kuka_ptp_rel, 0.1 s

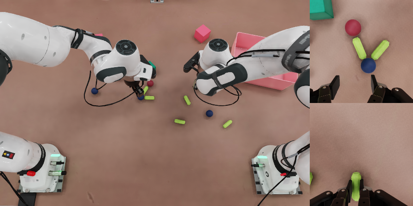R joints 48 20 -8 -138 10 158 -16, 378 -217 20, 0 0 -100, 75 -67 0, 17. L joints -16 22 -34 -131 22 146 -13, 332 116 68, -1 0 -100, -80 -60 1, 60. Camera -107 9 1032, 36 1 -93, 1 -100 0

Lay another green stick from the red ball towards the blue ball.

R: PTP_REL {A1 0.89, A2 -0.92, A3 -0.25, A4 0.87, A5 -0.63, A6 -1.82, A7 1.89}
R: GRIP(0.4)
L: PTP_REL {A1 0.19, A2 -0.75, A3 0.39, A4 -0.82, A5 -0.94, A6 0.29, A7 -1.78}
L: GRIP(59.8)
